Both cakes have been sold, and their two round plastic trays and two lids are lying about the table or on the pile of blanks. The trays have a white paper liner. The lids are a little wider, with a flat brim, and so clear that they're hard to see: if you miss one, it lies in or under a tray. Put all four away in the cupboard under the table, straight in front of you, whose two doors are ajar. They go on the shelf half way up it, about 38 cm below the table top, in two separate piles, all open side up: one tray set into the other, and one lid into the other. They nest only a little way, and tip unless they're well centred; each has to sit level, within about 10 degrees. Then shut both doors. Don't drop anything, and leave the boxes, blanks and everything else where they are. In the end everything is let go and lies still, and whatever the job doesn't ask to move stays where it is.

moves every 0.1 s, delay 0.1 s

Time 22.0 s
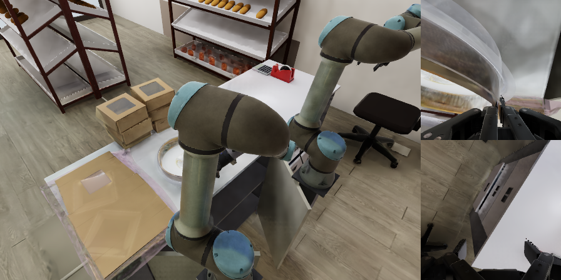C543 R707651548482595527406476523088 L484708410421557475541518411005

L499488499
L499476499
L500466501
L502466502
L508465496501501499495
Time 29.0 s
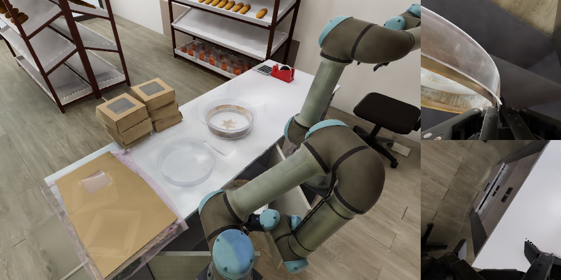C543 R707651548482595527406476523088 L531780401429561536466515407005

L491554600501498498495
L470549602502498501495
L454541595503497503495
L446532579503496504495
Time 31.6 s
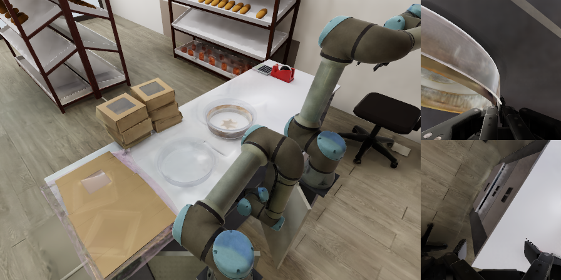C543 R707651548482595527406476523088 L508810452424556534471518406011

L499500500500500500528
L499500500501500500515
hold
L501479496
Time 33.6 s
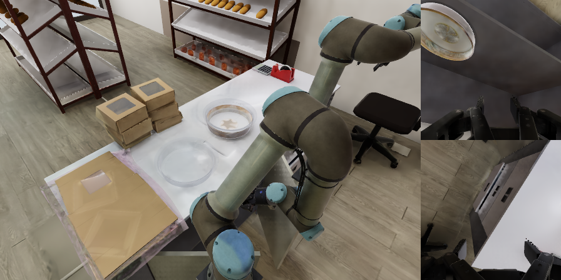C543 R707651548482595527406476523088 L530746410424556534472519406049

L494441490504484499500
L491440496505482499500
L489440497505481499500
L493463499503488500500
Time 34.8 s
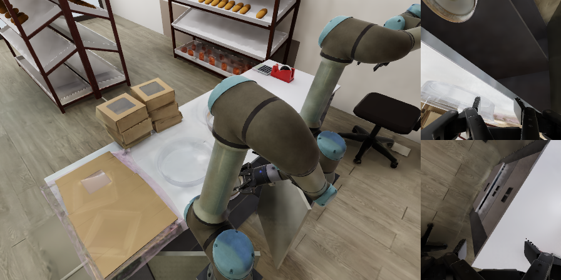C543 R707651548482595527406476523088 L519715408417555513503527404054

L394472500504483500500
L404475491503485501500
L434483488502489501500
L469492492501495501500
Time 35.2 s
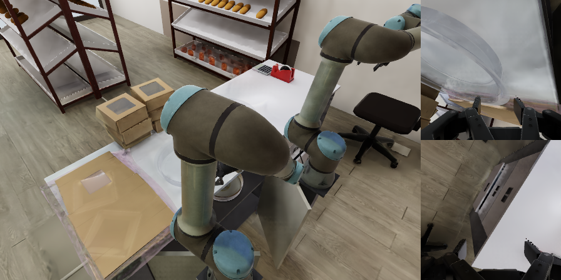C543 R707651548482595527406476523088 L484706409416555499521531407054

L492498497
L498501499
hold
hold
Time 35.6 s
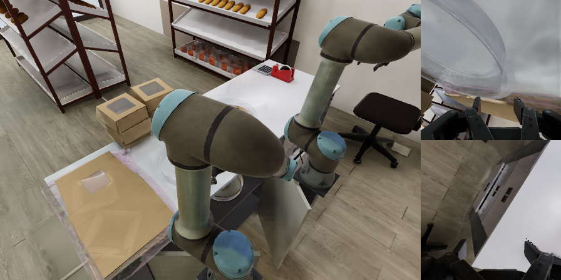C543 R707651548482595527406476523088 L479704408416554497524532408054

L499501498
hold
hold
hold
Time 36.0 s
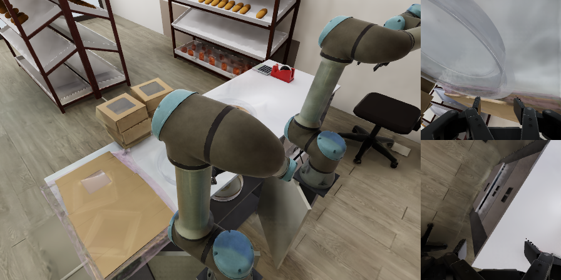C543 R707651548482595527406476523088 L479705407416554497524532408054

hold
L498504499
L497508498
L496511498
L496512499499500499500
L497512499
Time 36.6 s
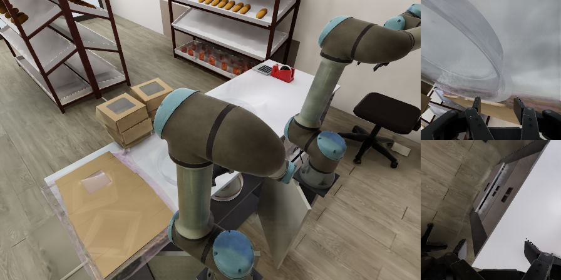C543 R707651548482595527406476523088 L478708407416554497524532408054

L498512499
L499512499
L499513500
L500512500500499500460
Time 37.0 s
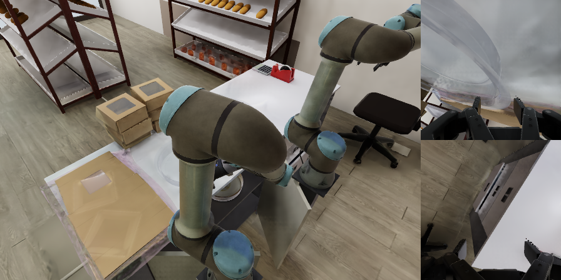C543 R707651548482595527406476523088 L478712406416555497524531408054

L500510500500500500460
L500506500500500500460
L500502501501500500461
L500500501500500500477
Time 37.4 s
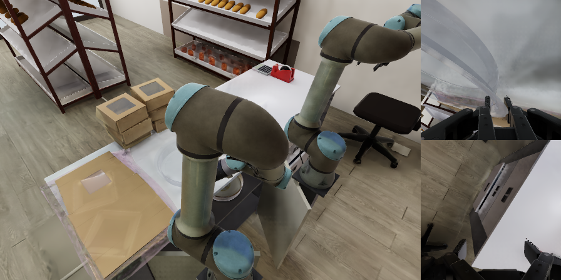C543 R707651548482595527406476523088 L477715406416555496524531408016

L500500501500500500485
L500500501500500500485
L501500501501500500485
L501489501
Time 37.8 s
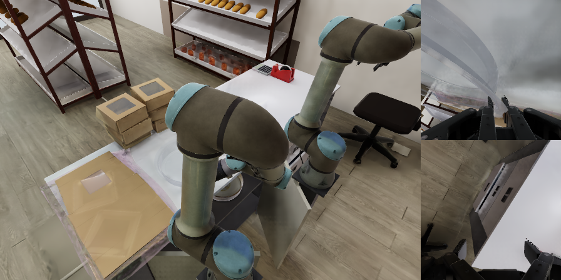C543 R707651548482595527406476523088 L477715406416554496524531408016

L501479501
L502471500
L504471501500499500490
L513470495500495500490
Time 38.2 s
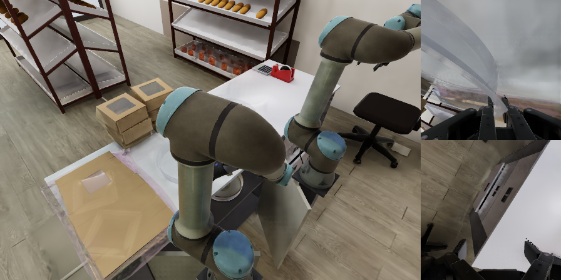C543 R707651548482595527406476523088 L477707405416554496524531408016

L520469489501492499490
L518479492502494499490
L508490498
L502498503
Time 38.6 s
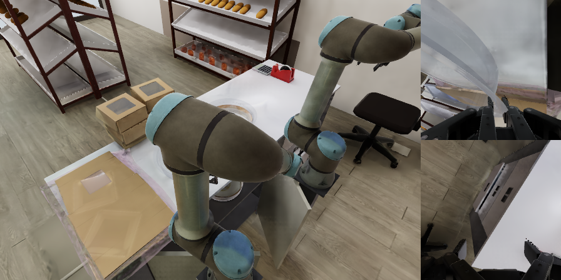C543 R707651548482595527406476523088 L482700402416554490531531410016

L502498503
L502499503
L502499503
L501499502
hold
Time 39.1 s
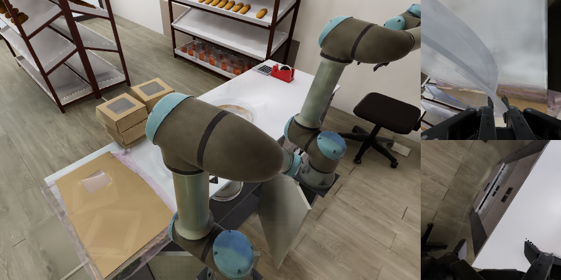C543 R707651548482595527406476523088 L482700402417554490531531410016

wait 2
L507501500
L524503500500499498490
L551507498500498496490
L577511493500497494490
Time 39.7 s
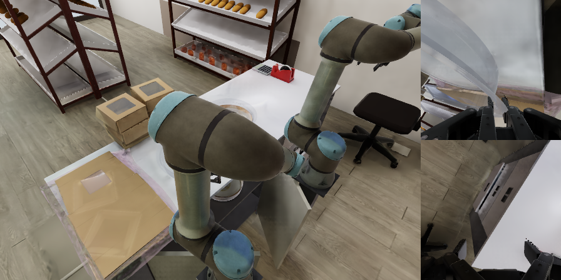C543 R707651548482595527406476523088 L487700403417555490532531410016

L598512483500496494490
L613511470500494495490
L622509453499493497490
L625507436499492498490
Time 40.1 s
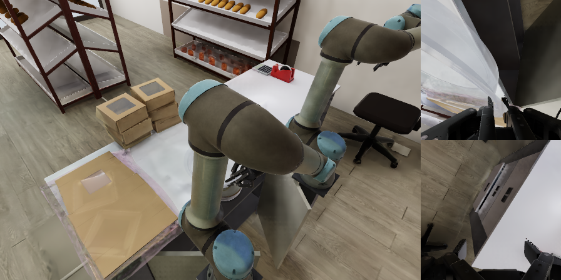C543 R707651548482595527406476523088 L523704395422561485539529413016

L620503420499492500490
L609500409499492503490
L594497403499492505490
L577496404499493506490
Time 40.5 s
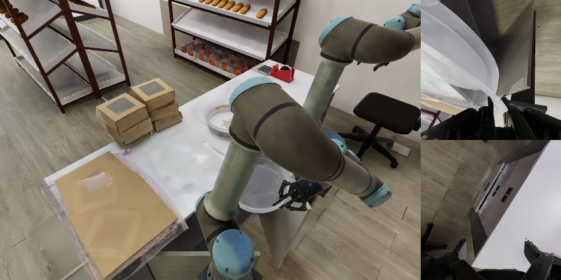C543 R707651548482595527406476523088 L570705362423560476548528417016

L559495413500494506490
L541496431500496506490
L524497456500497504490
L510499480
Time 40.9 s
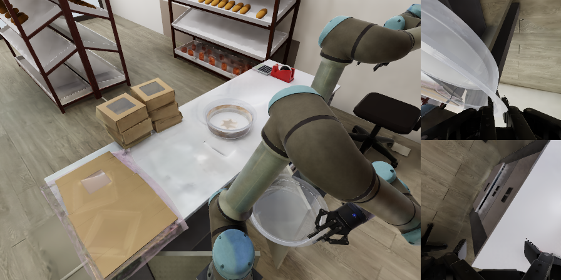C543 R707651548482595527406476523088 L586703337422555471551531420016

L502500495
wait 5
L498504502500501500490
L493514507500503499490
L485528515500507498490
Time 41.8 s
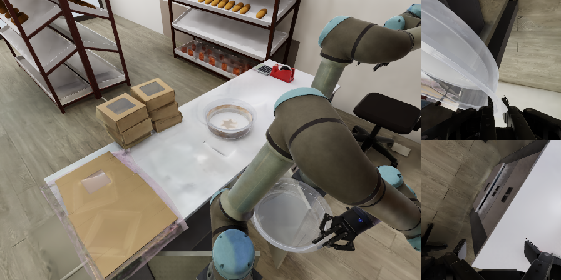C543 R707651548482595527406476523088 L588703334421555471551531420016

L474543524500511498490
L465553531500514498490
L457559537500517498490
L449561541500519498490
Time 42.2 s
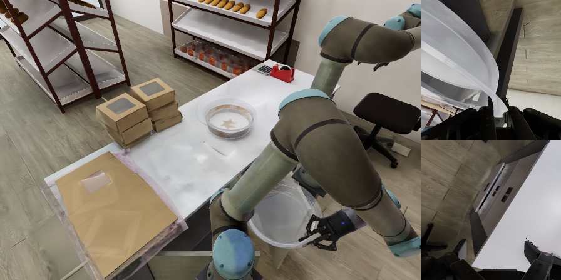C543 R707651548482595527406476523088 L579719343420557482540530413016

L442561545500521498490
L436557547500522499490
L433549547501523500490
L431539546501523501490
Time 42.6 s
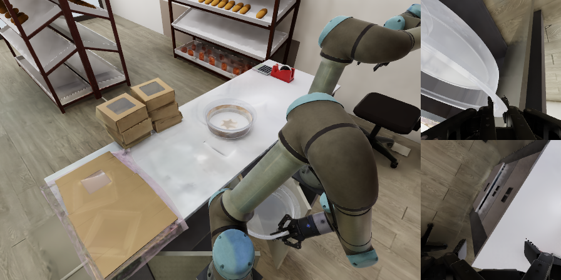C543 R707651548482595527406476523088 L560741360420560504517529406016

L431529544501522501490
L433519541501521502490
L438510537501520503490
L444502533501518504490
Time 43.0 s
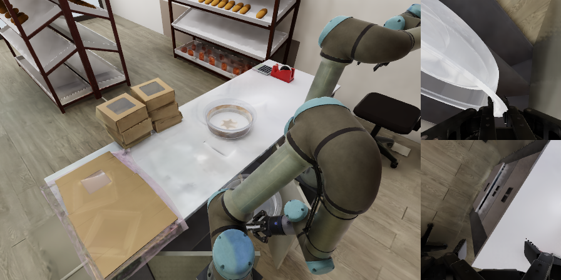C543 R707651548482595527406476523088 L536751375424559527490531405015

L452496528501515504490
L460493522501513503490
L470492516501510503490
L480494509501506502490
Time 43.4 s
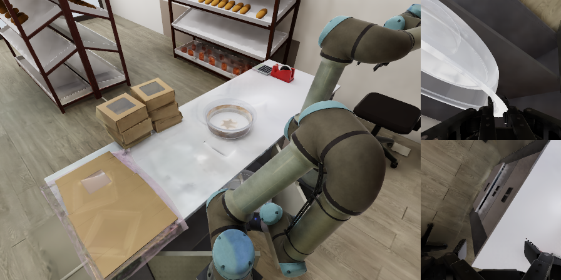C543 R707651548482595527406476523088 L521750385428556542471531410015

L490496504
L494498500
L497498500
L497498500
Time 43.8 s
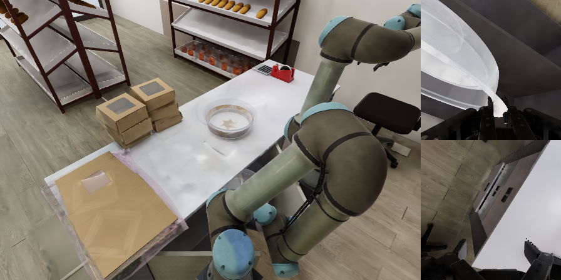C543 R707651548482595527406476523088 L518749387429555545468532411015

L497499500
L497499500
L497499500
L498499500
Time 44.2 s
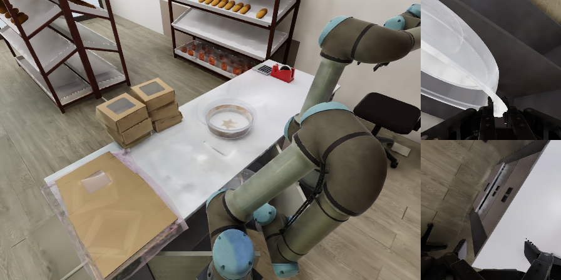C543 R707651548482595527406476523088 L518749387429554545468532411015

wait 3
L499502501500499500490
L496508503500496500490
L492518507500491500490
L488529511500487499490
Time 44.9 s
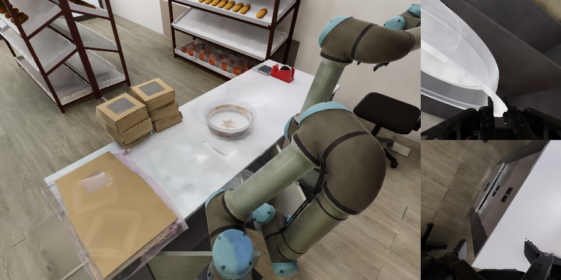C543 R707651548482595527406476523088 L515750388428554543470532410015

L481538514500483499490
L471546516500481499490
L462554516501479500490
L451559513501478500490
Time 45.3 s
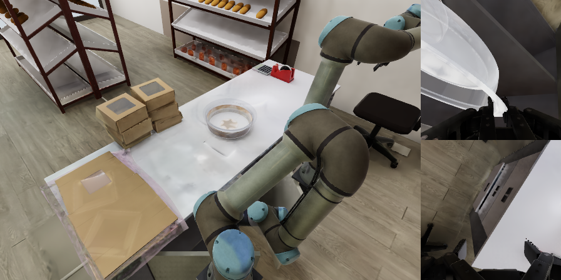C543 R707651548482595527406476523088 L507764392420554527490532406015

L444563508501477500490
L438563502501477500490
L438562494501479500490
L441557488501481500490
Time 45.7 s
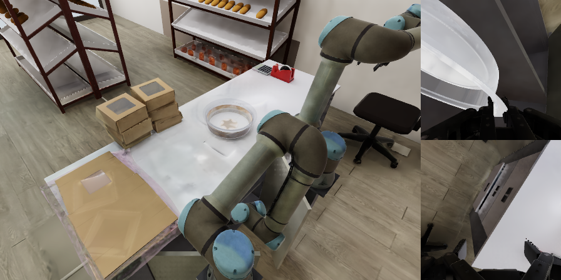C543 R707651548482595527406476523088 L483789394416554501520533408015

L448549484500484500490
L460538485500488500490
L475524489500493500490
L490512496501497500490
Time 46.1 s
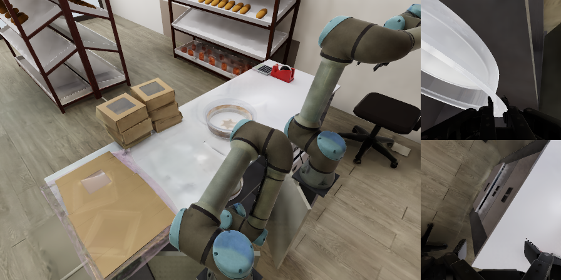C543 R707651548482595527406476523088 L467802389417554487534533412015

L499504501
L502502502
L502502502
L501502502
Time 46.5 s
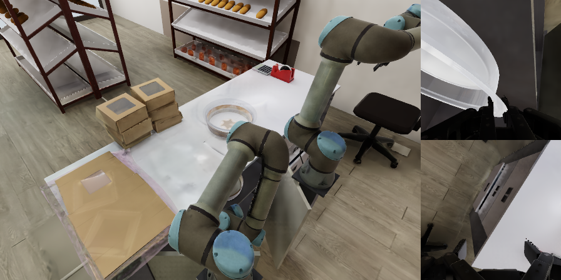C543 R707651548482595527406476523088 L466803388417554486536533413015

L501502502
L501502502
hold
hold
hold
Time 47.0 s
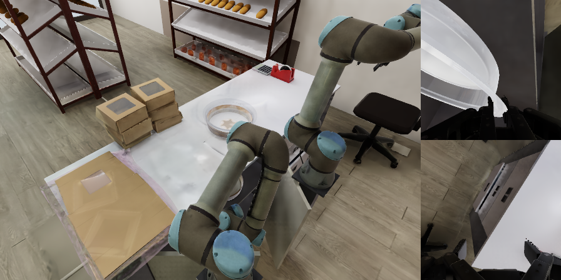C543 R707651548482595527406476523088 L466804388417554486536533413015

hold
L500505500
L500510500
L500512500
L500511500
L500509500
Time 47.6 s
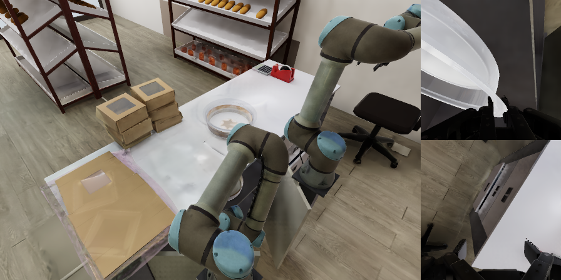C543 R707651548482595527406476523088 L466807388417554486536533413015

L500508500
L500505500
L500502500
L500501501500500500539
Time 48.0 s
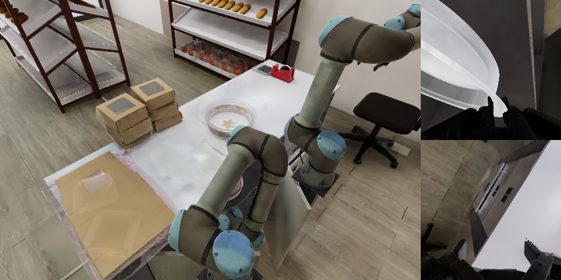C543 R707651548482595527406476523088 L466809388417554486536533413015

L500501501500500500539
L500501501500500500539
L500500500500500500529
L500500500500500500517
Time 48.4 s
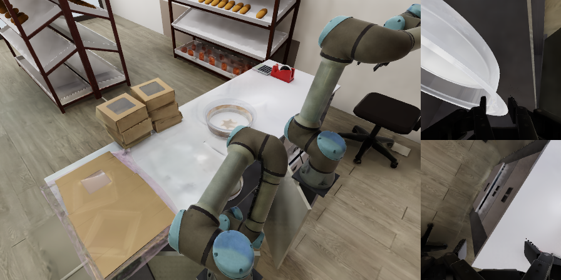C543 R707651548482595527406476523088 L466810388417554486536533413050

L500500500500500500505
L505477501
L509454501500501500500
L524441503500503500500
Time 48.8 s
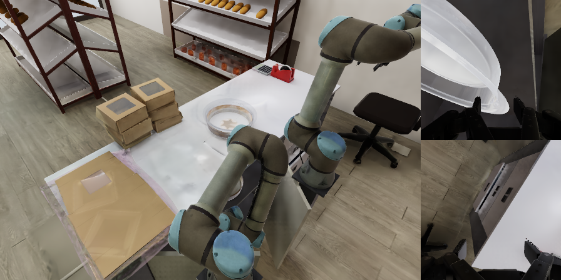C543 R707651548482595527406476523088 L467806389417554487536534413054

L535447504499505500500
L545452507499505500500
L545453506499505500500
L546454506500505500500
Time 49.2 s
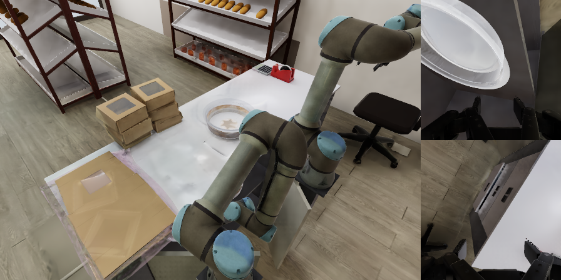C543 R707651548482595527406476523088 L480787391416554491531533411054

L546454506499505500500
L546453506499505500500
L545453506499505500500
L545454506500505500500
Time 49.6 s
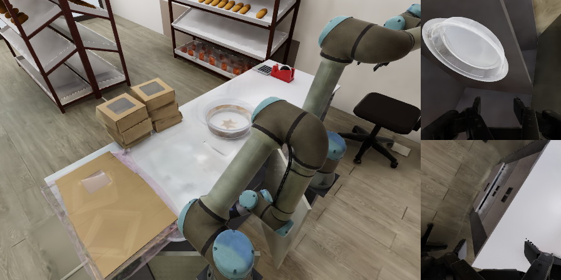C543 R707651548482595527406476523088 L497771394416554496525532409054

L545454506500505500500
L546454509500506500500
L547454512500507499500
L542452516500509499500
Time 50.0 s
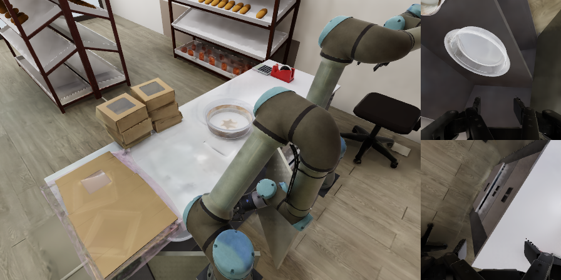C543 R707651548482595527406476523088 L513754397415553501519532407054

L539451520500511499500
L531448527500514500500
L528448531500516500500
L523447534500517500500
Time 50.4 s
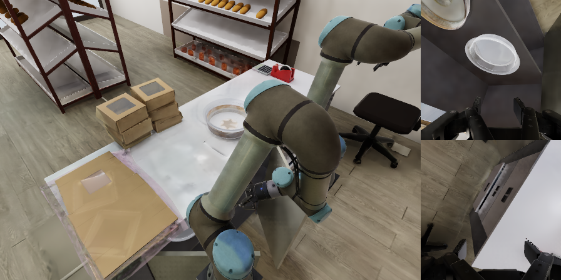C543 R707651548482595527406476523088 L527733406417554516502531405054

L522448534500518499500
L521447535500518499500
L521447535500519499500
L522447536500519500500
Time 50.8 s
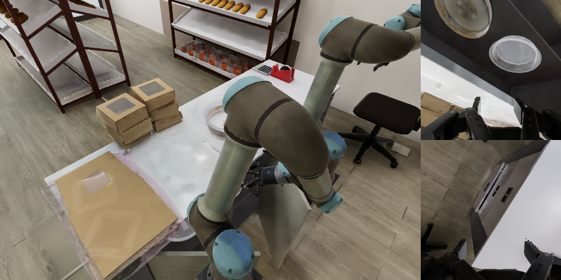C543 R707651548482595527406476523088 L534717417422554532483531406054

L521447535500519500500
L521447535500518500500
L521447535500518499500
L513466522501511499500
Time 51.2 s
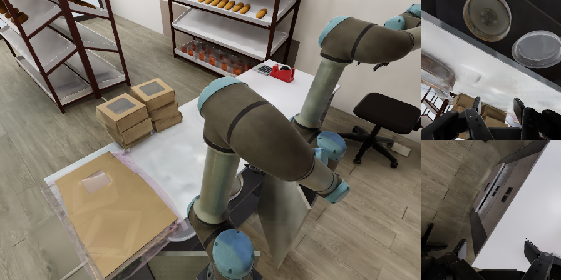C543 R707651548482595527406476523088 L542698430432554549462531413054

L506485509501505500500
hold
hold
hold
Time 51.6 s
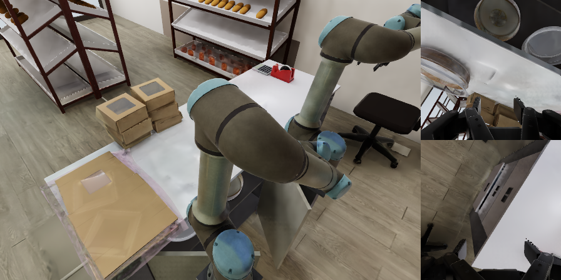C543 R707651548482595527406476523088 L544692434435554554456531416054

hold
L500501504
L500502514499500499500
L498504529498499498500
L495505545498499497500
L489507558498499498500
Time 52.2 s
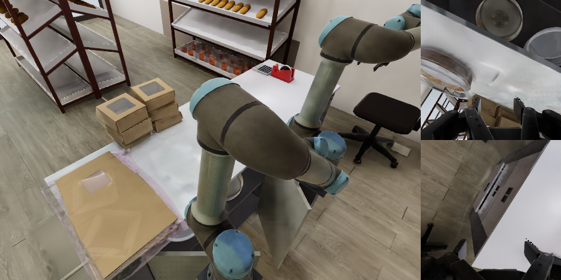C543 R707651548482595527406476523088 L544693440436556553457531415054

L480507567
L470507572499499499500
L460506572500499500500
L452506569501498501500
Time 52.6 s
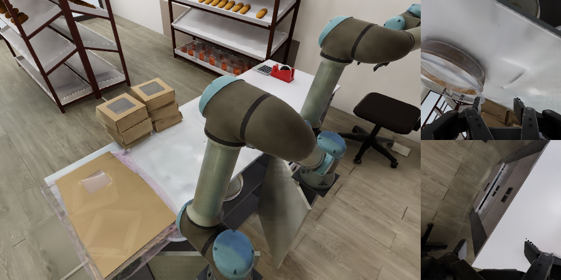C543 R707651548482595527406476523088 L536695464437558552458530415054

L448505560502498502500
L449504550502498502500
L457503536
L471502522501499502500
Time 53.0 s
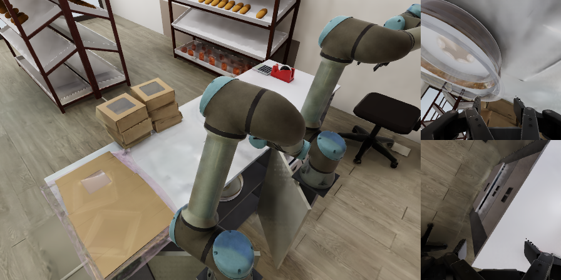C543 R707651548482595527406476523088 L516697487434555551459531414054

L487501510
L497500503
hold
hold
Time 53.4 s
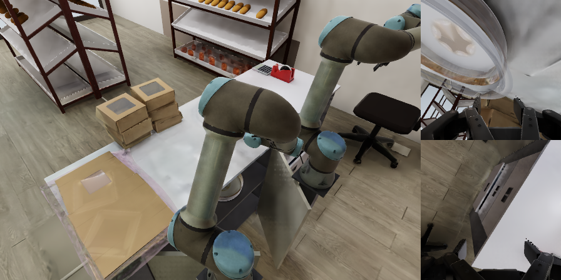C543 R707651548482595527406476523088 L513698489433554551459531414054

hold
L499505501
L499510501
L499515502
L499515501
L498516501
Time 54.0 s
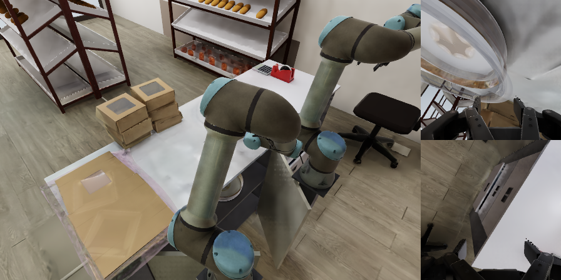C543 R707651548482595527406476523088 L513701490433554551459531414054

L498515501
L498514500500500499460
L499512499500500499460
L499508499499500500460
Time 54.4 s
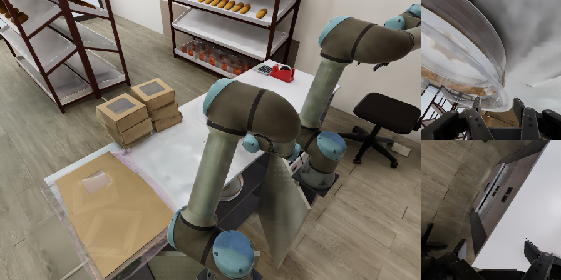C543 R707651548482595527406476523088 L513706490434554552460532414047

L498506498499500501461
L499503498499500501477
L499501499500500500486
L499502498499500500486
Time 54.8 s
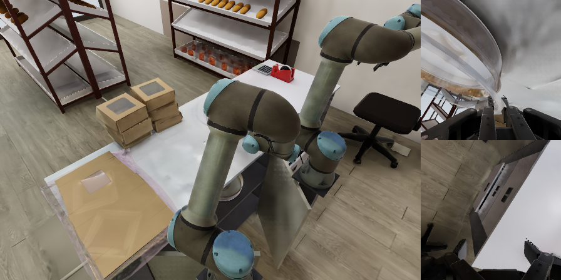C543 R707651548482595527406476523088 L513707490434554552459532414015

L499501499500500500486
L499487499
L499473499
L500462499
L500460500
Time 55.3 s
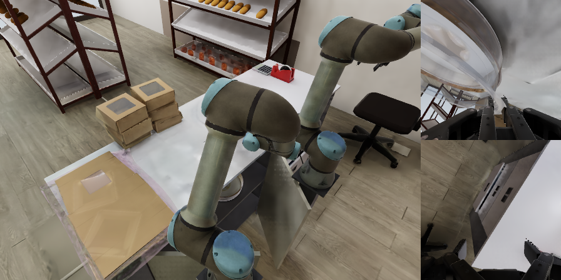C543 R707651548482595527406476523088 L512702490433554551459531414015

L501473502
L501486502
L501497502
L501497502
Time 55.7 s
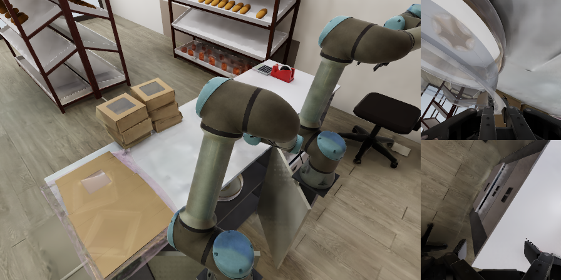C543 R707651548482595527406476523088 L512694489433554551459531414015

L501497502
L501498502
L501498501
hold
hold
